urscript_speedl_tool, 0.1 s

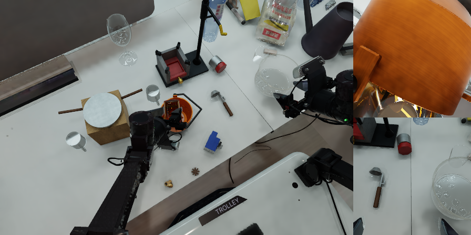R 312 562 308, -40 64 66, 86 0 52, 63. L -12 672 295, 42 48 77, -88 42 22, 55. Camera 771, 0 93 37, 100 -1 0

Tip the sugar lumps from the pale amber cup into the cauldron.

speedl(in_tool([0.000, 0.000, 0.000, 0.00, 0.00, 0.00]), a=5) # right
rq_move(71) # right
speedl(in_tool([0.005, 0.003, -0.002, 0.00, 0.00, 0.00]), a=5) # left
rq_move(130) # left
